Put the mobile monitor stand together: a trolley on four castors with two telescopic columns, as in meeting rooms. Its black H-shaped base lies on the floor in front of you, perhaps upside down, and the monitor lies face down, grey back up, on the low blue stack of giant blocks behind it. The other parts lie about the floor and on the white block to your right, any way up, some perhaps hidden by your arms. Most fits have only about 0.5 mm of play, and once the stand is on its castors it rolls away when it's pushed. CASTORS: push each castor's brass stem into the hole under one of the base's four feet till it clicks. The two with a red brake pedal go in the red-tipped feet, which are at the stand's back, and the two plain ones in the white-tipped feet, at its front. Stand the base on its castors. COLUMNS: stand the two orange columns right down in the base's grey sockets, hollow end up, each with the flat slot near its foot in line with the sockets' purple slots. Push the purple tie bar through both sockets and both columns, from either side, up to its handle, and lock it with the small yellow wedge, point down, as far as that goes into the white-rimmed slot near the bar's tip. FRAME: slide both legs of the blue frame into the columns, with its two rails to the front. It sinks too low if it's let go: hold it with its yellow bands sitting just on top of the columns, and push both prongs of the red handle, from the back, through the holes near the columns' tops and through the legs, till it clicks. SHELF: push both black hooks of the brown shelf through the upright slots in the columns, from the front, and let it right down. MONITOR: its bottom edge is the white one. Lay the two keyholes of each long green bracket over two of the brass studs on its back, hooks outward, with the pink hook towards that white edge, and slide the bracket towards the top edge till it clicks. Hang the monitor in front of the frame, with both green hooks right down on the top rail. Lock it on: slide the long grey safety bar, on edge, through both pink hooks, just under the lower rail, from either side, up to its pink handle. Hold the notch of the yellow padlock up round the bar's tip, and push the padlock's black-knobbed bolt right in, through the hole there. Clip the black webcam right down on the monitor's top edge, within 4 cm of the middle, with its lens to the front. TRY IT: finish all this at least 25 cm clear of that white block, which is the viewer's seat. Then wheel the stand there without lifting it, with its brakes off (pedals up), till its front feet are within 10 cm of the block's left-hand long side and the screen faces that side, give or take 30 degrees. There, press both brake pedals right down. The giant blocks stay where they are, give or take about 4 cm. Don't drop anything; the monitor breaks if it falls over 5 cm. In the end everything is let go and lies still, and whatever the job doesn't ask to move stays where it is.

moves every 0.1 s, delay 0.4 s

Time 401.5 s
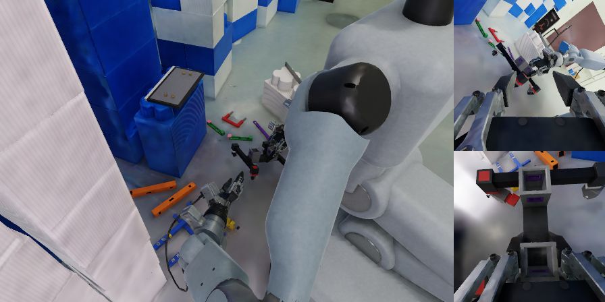C549 R538725432444571458462523589034e657624460 L507689389534518592563423492055e507611263

R500511498510494498490
R500508498507496498490e494506498
R498506498503497499490
R497505497
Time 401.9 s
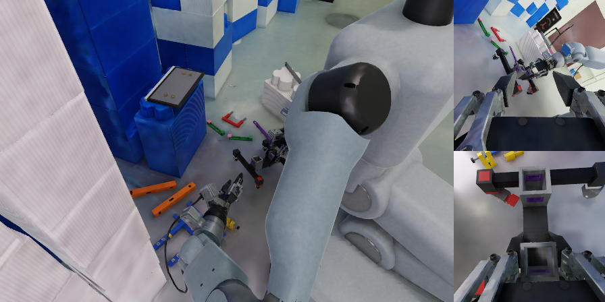C549 R541733432454583468452507588034e654624461 L506690388534519592563423492055e507610263

R498506500501500501490
R499507501
R499507498501499500490
R498506499
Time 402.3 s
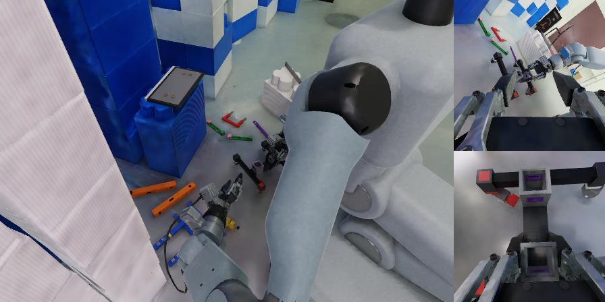C549 R541736432457586472449503586034e652626461 L506690388534519592563423492055e507610263

R498504500
R497501501
R497499500
R497498499
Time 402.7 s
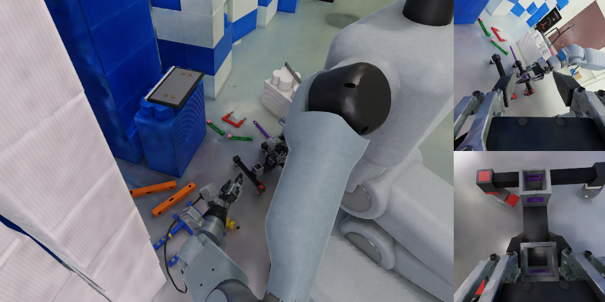C549 R542739432458586473448502586034e651627461 L506690388534519592563423493055e507610263

R497498500
R497498500
R497498499
R497498499
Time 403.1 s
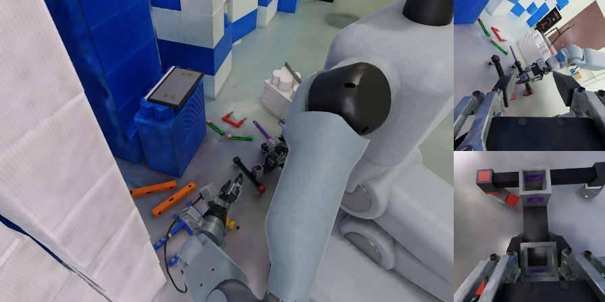C549 R542740432458586473448502586034e650627460 L506690388534519592563423493055e507610263

R497498500
R498498500
R498498500
R497500500
R496502500501499501490
R496502500
R497502500
R497501501
R498502501
R498502501
R499502501
R500503501
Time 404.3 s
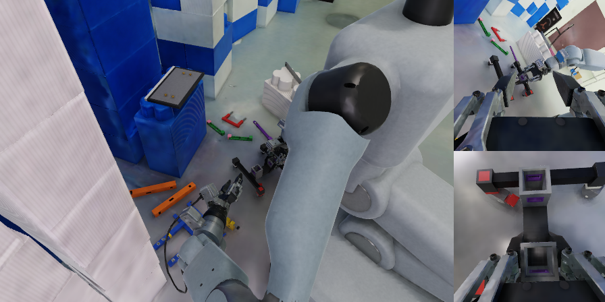C549 R541741432457586473448501585034e649628460 L506690388534519592563423493055e507610263

R501504502
R501504502
R500500500
R500500500500500500490
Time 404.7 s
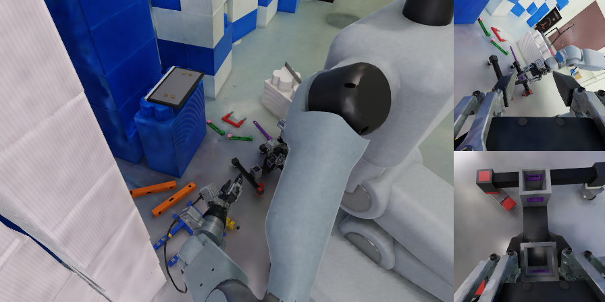C549 R540742432457586473448501585034e649628460 L506690388534519592563423493055e507610263

hold
hold
hold
hold
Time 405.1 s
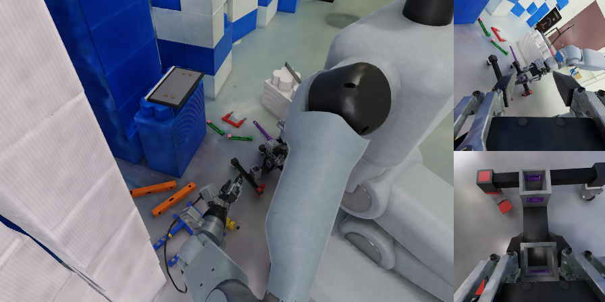C549 R540742431457586473448501585034e649629460 L506690388534519592563423493055e507610263

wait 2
R501500500500500500521 L496507494505500507500
R501500500500500500521 L491515489510501514500
R507489504500500500518 L488523486510500515500
R513478508500500500506 L486524487509500516500
R516472512 L487524488507501517500
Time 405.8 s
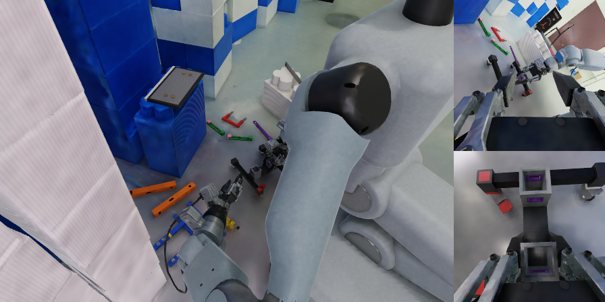C549 R539742431456586473447500585035e650628460 L505690387534517593567426489055e508612264

R515471511 L487524489506501517500
R518474514 L488522491505501517500
R522477517 L490521494503500516500
R517484514 L493514497502500511500
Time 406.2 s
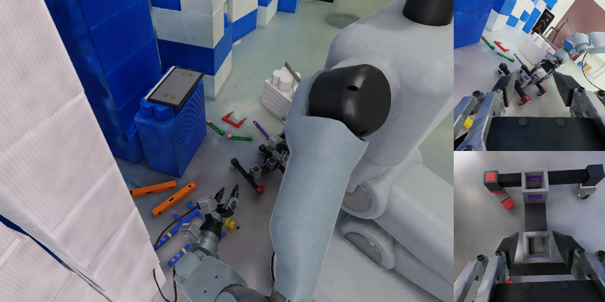C549 R544735434456586472447501585054e654623462 L501699382532512594582447479055e511620268

R518489516 L494511499502500511500e511511505
R523490519 L494512500501501515500e514511505
R522494520 L493508501501500511500
R512509512 L493507503500500512500
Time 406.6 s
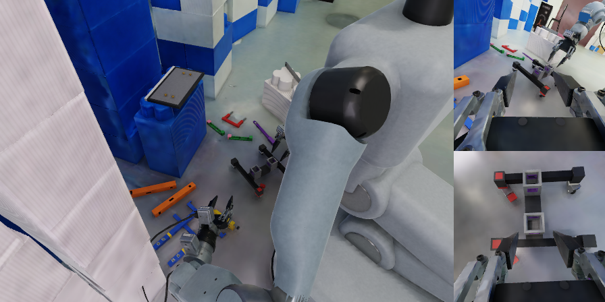C549 R552726440456586473448500585054e662614464 L496706379530514594591467476055e513625271

R506522506 L494510506499501517500
R507519504 L496506509499501519500e520507500
R505509502 L497505511499500519500e526508499
R501502500e502504496 L495502514499499518500
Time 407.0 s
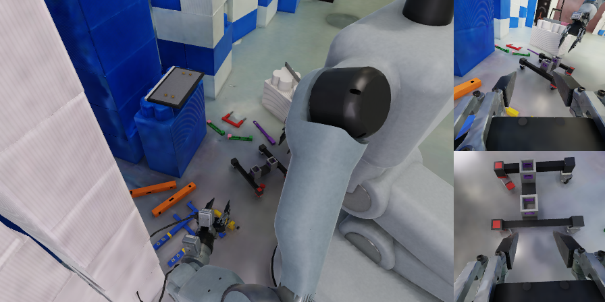C549 R558724446455585472447500585054e666609465 L494712379528520594596486474055e517628272

L495500514497500518500
R501501499 L496499516496499518500
L498498517496499518500e524504498
R502501499 L497497518496499518500e524504500
